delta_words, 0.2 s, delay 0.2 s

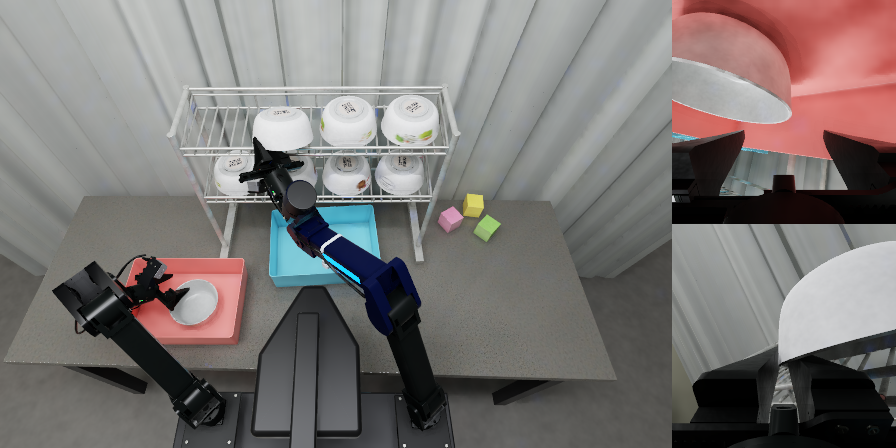R -180 621 628, -48 -39 79, 66 44 61, 7. L -479 1051 473, 56 61 56, -78 17 60, 83. Camera 1142, 0 84 55, 100 1 0

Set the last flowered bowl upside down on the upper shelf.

R right 0 tipaway 0 open 12 L right 1 down 12 tipaway 0 close 40
